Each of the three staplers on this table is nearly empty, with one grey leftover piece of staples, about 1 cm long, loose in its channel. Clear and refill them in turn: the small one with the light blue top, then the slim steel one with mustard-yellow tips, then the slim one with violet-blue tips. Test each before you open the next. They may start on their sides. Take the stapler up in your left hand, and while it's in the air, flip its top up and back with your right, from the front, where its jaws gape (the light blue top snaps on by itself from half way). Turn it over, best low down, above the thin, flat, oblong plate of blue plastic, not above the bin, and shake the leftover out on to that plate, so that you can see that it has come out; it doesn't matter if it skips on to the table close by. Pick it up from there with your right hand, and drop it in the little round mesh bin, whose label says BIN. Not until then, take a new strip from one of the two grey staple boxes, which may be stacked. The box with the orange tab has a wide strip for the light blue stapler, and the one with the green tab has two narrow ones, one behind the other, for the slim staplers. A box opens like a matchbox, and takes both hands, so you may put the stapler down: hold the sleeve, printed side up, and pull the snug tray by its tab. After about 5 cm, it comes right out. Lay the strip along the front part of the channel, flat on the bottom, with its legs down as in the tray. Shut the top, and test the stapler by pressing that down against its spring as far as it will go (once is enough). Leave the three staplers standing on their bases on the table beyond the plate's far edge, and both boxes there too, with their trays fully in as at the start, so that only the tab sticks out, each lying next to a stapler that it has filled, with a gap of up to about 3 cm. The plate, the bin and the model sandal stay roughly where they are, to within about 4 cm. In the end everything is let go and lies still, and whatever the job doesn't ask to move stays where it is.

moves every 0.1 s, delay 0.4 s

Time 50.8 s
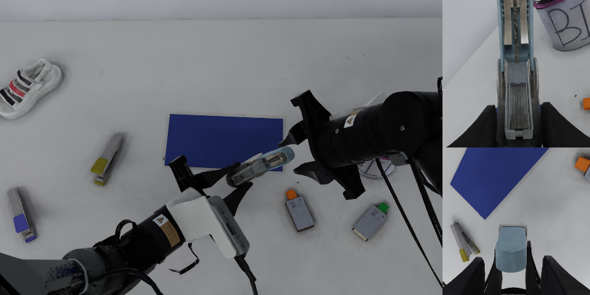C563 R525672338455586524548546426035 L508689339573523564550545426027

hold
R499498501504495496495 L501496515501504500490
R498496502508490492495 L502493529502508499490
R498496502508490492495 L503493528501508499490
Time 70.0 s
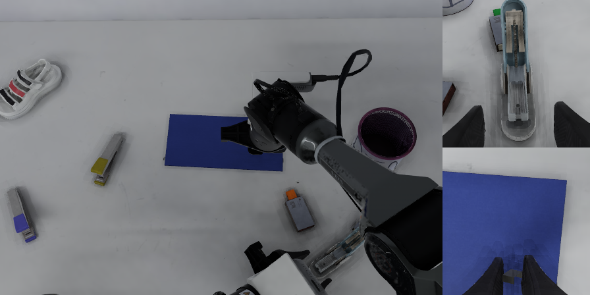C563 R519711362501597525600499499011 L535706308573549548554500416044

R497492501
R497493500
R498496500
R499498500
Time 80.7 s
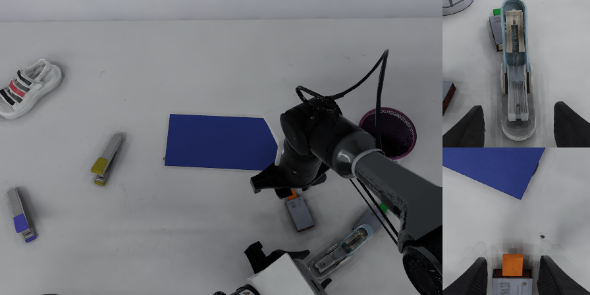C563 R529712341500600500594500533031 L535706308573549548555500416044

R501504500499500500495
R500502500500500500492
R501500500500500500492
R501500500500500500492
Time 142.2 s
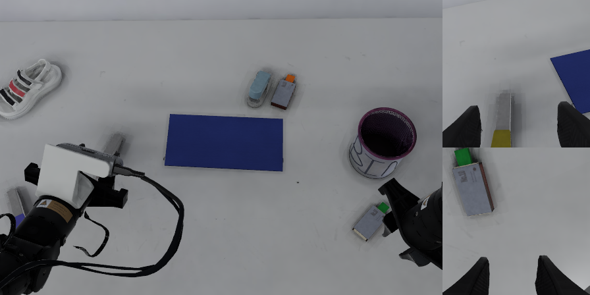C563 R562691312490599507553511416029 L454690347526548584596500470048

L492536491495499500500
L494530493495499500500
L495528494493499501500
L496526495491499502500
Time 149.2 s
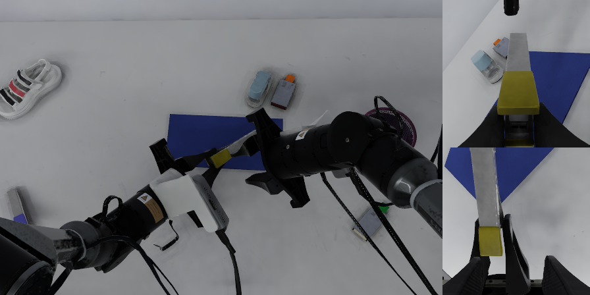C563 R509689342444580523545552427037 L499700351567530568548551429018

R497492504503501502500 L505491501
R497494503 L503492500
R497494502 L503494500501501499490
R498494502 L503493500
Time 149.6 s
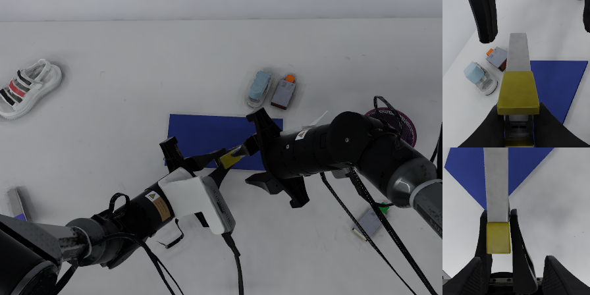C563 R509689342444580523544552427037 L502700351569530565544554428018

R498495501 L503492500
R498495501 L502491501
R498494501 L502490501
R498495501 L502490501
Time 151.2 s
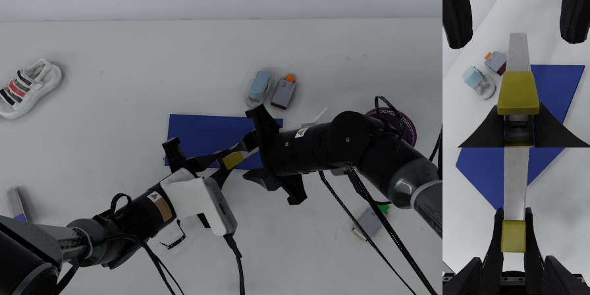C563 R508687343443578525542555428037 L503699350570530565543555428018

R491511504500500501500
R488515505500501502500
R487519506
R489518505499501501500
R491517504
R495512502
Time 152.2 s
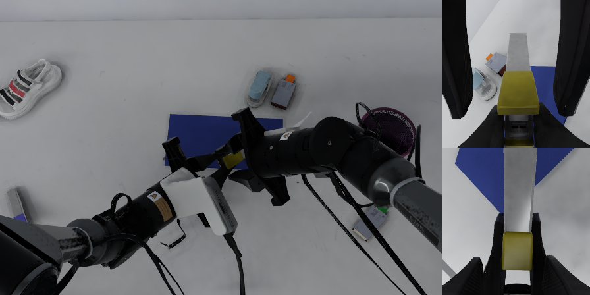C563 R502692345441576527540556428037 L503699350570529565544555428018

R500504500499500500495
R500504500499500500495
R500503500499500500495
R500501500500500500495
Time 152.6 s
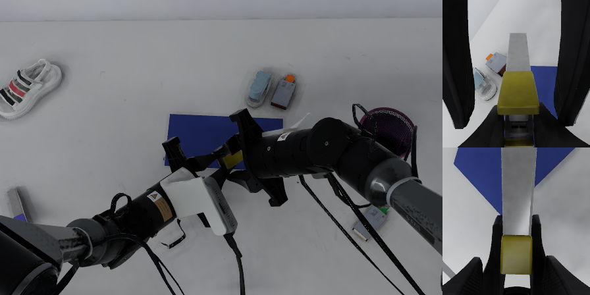C563 R502693345441576527540557428037 L503699350570529565544555428018

R501500500500500500495
R501500500500500500495
R501500500500500500495
R500500500500500500495
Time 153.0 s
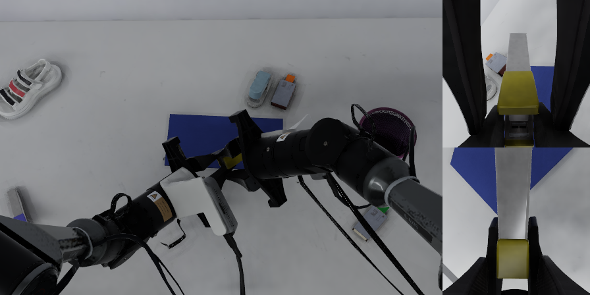C563 R502694345441576526540556428029 L503699350570529565544555428018

R501500500500500500495
R501500500500500500495
R500500500500500500495
R500500500500500500495
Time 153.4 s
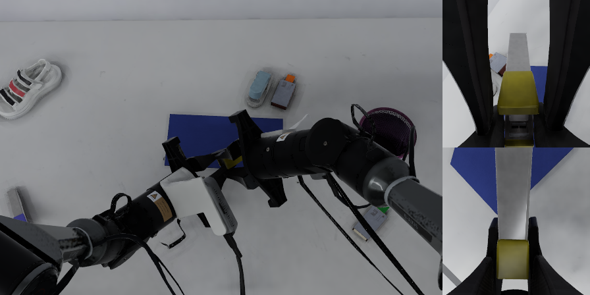C563 R502694345441576526540556428023 L503699350570529565544555428018

R500500500500500500495
R500500500500500500508
R508491497
R515482494
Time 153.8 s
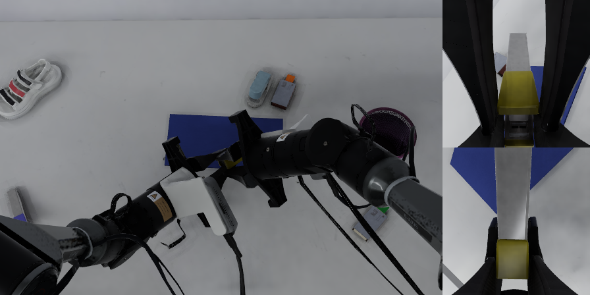C563 R502694345441576526541556428019 L503699350570529565544555428018

R522476493
R527474495
R531476499 L499503500
R534479503 L499503500
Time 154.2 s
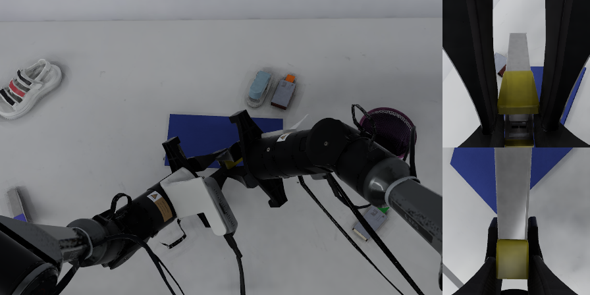C563 R502693344441576526540556428019 L504698350570529565544555428018

R536483507 L499503500
R537486511 L499502500
R536491515
R535494517
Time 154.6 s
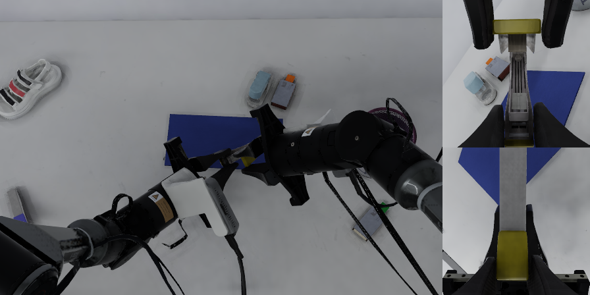C563 R510685342440576525540556427019 L504698350571528565544555429018

R533498520
R531501522
R527506524
R525509525
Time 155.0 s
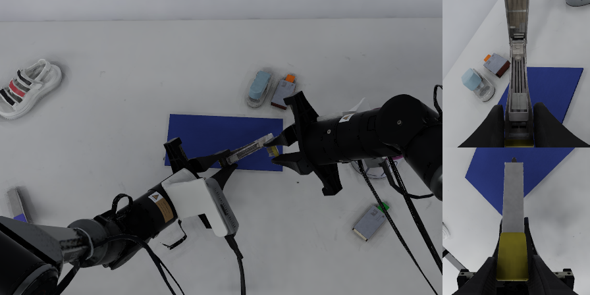C563 R521681345440576525539555427019 L504699350570530565543555428018

R521513525
R516514523
R510511517
R505506510
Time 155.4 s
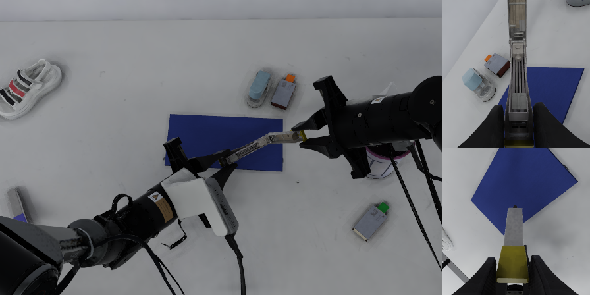C563 R531682351441576526540556428019 L504699350570529565543555428018

R502502505
R501500502
hold
R500499501499500501517
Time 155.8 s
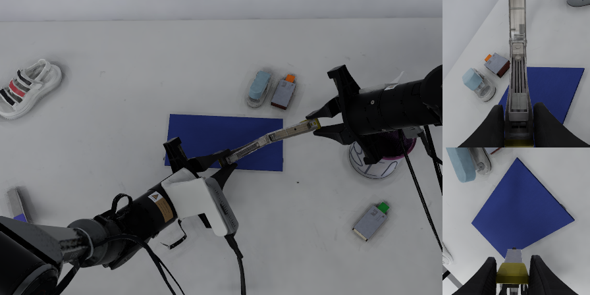C563 R536687358441577527540556428019 L504699350570529565543555428018

R500499501499500501517
R500499500499500501510
hold
R498499499
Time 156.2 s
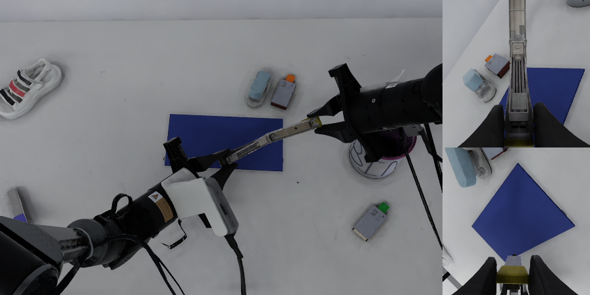C563 R537687359441576527540556428022 L504698350570529565543555428018

R498499499
R503494497
R508489495
R512484494
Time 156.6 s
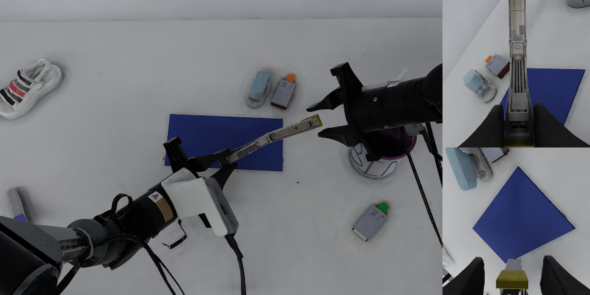C563 R537687360442576527540556428035 L504698350570529565544555428018

R513480493
R509484494
R505490496
R502495498
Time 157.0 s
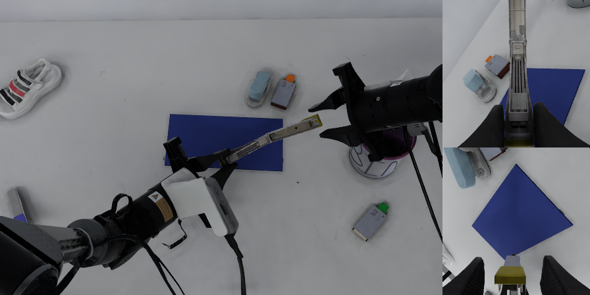C563 R538686359441576526539556427035 L504698350570529565544555428018

R502497499
R502497499
R502497499
R501497499
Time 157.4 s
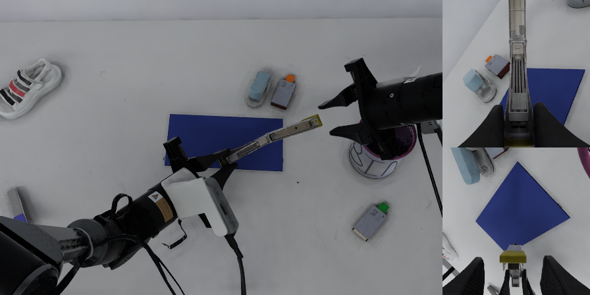C563 R541682358440576526539556427035 L504698350570529565544555428018

R500498499
hold
hold
hold
hold
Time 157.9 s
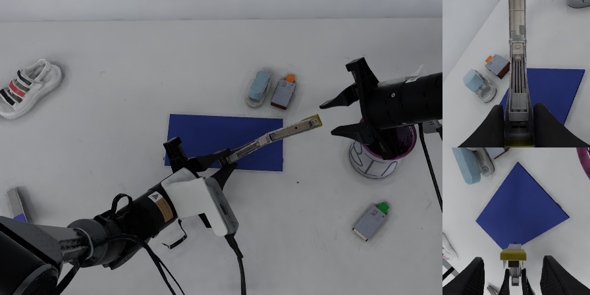C563 R541682357441576526539556427035 L504698350570529565544555428018

R498488500505495496495 L502487517500504498490
R496476499509490492495 L505473533501507495490
R494472499511487490495 L506466540502508493490
R493475499510487490495 L506466538502507493490
R494481499509488491495 L504469534501506494490
R496488500507492493500 L502478525500504496490
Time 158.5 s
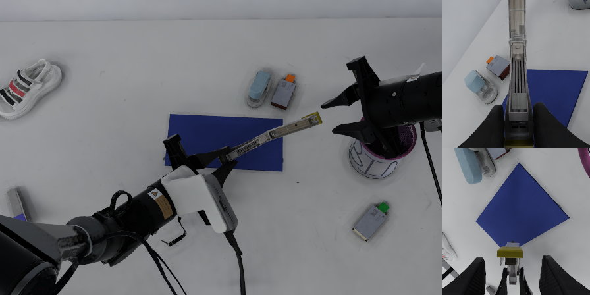C563 R542680358442577527542557429032 L504696352572528564543554428018

R495492502508492494500 L501477526500504496490
R494494503508490493500 L502474529501504495490
R494494504510488492500 L501468534501504494490
R496496504508491494500 L499475526501502495490
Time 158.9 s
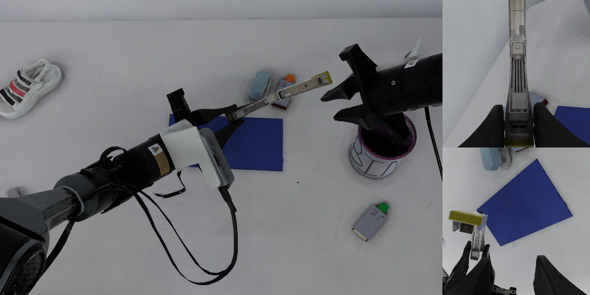C563 R540672357446580527556558441026 L507686364579520557541552425018

R493501503508489493500 L498487514500500497490
R491503503510486491500 L499497504499499499490
R489504503512483489500 L499498503514501509490
R489505503513482488500 L498496504529502517490
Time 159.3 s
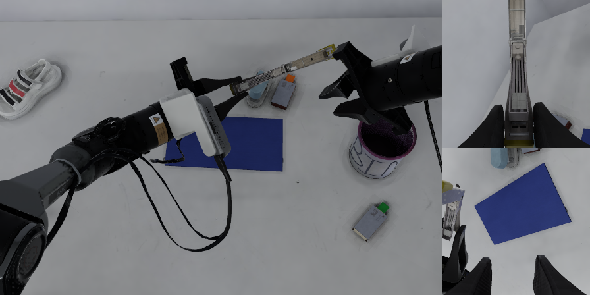C563 R539669357448581527565558451026 L508679372584516552538550422018

R489505505513481488500 L498494505542504524490
R489504507514482488500 L497493505546504527490
R489505508515482488500 L497492505546504527490
R490506508514482488500 L497492506547504527490
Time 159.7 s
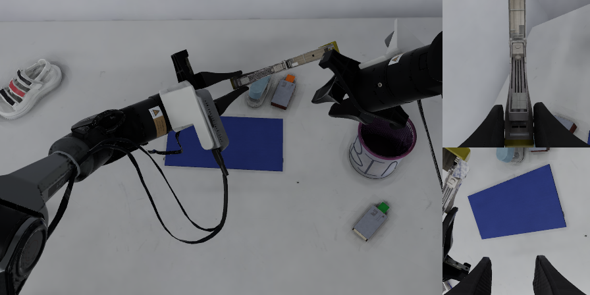C563 R536670356451583526577555467026 L509680373585517550533556424018

R490506509514482488500 L497492506547503527490
R490506509514482488500 L497492506547503527490
R489506509515482488500 L496492506546503527490
R489506509515481488500 L496493506545503526490
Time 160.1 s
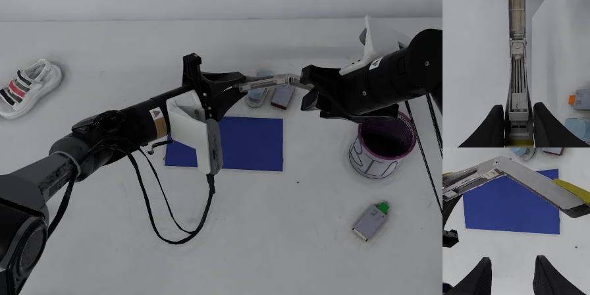C563 R533670355456586526587548490026 L509680373586517549504592460018

R489506510515481488500 L496493507545503526490
R489506510515481488500 L496493507546503527490
R489505510516482488500 L496493507546503527490
R489505510516482488500 L496494507546503527490
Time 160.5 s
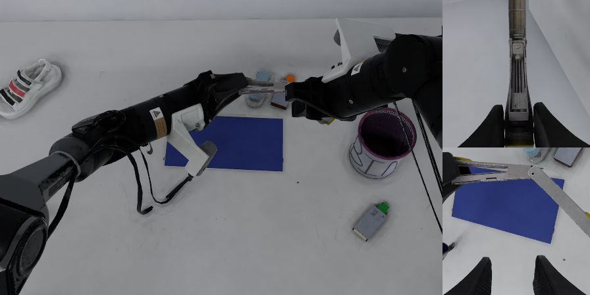C563 R529671355460588526592537514026 L509680372586517548474596513018

R491505510514484490500 L497500504531502519490
R493505509512487491500 L497504501515501511490
R494505509510490493500 L497507500504499505490
R495505509508493494500 L497509499500499502490
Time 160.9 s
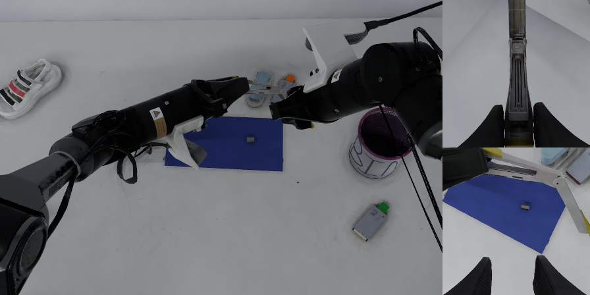C563 R526672355464589529589524538026 L509680372586517548454566560018

R497505509507494495500 L497508499499499501490
R497505509507496496500 L498505500
R496505509508493495500 L497501502
R493506508509491494500 L497498503
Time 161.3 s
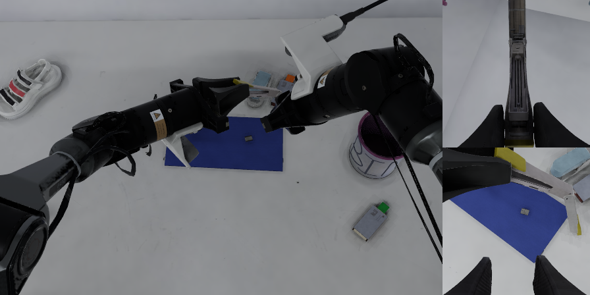C563 R523673355466589531584514552026 L510682371586519547450546574018

R492506507509489493500 L497498504
R493506507508491494500 L497498504499497500490
R496505508507495496500 L497498504499497500490
R498504509506497498500 L497498504499497500490
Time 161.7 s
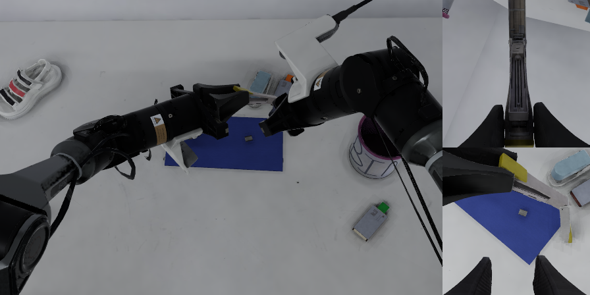C563 R522673355467589532581509557026 L510684370587520545451546574018

R500504509505499498500 L497498503
R500503509505499499500 L498497503
R499503509505500499500 L499496502
R499502508504499499500 L499496501
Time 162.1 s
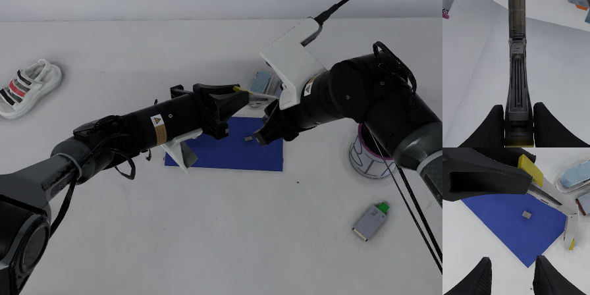C563 R520674354468589532576504565026 L510684370587520546450545574018

R500502505 L500497500
R500501502
hold
hold
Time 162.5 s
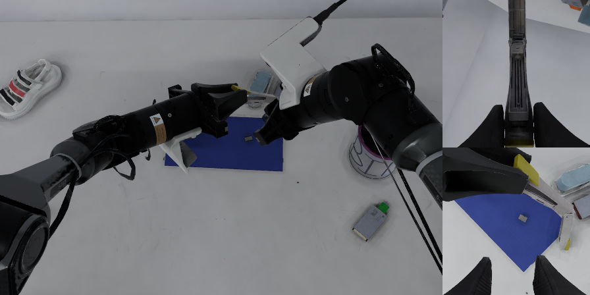C563 R520674355469589534576502565026 L509684371586521547449546573018

hold
hold
L500500500486497491490
L500500500471495482490
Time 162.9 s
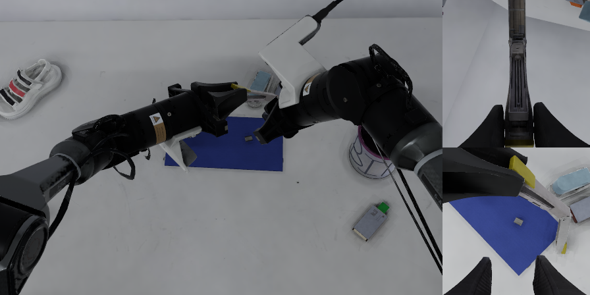C563 R520675356469588535576500566026 L509684371586521547449546572018

L500500500459492475490
L500500500455492473490
L501500499454492473490
L501500499454492472490
L501499499454492472490
L501499499455492472490
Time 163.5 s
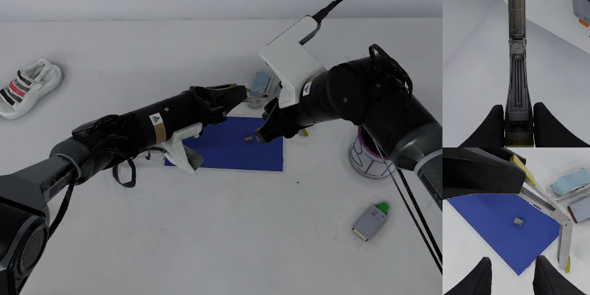C563 R520675356469588535576500566026 L509684371585521548454574550018

L502499499455492472490
L502499498455493472490
L501498499454492472490
L501498499454492472490
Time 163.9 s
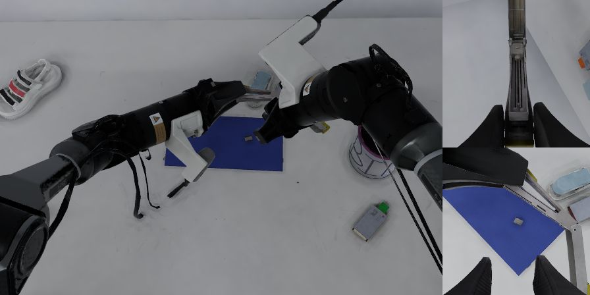C563 R520675356469588535576500566026 L508684371585521548477597499018

L502498498455493472490
L502498498455493472490
L506504486467495481490
L510510473478498490490
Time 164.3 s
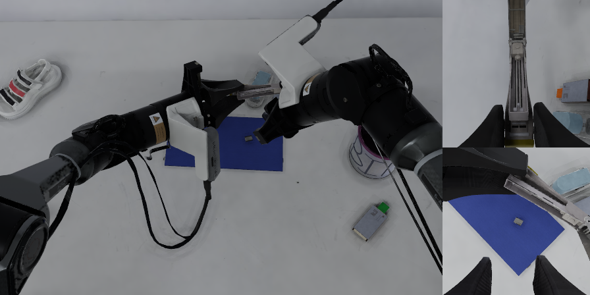C563 R520675356469588535576500566026 L508684372585521549508586449018

L513515463486500497490
L512512470492501500490
R498500503498504499500 L511513471493501501490
R496500505496507498500 L511516469492501502490
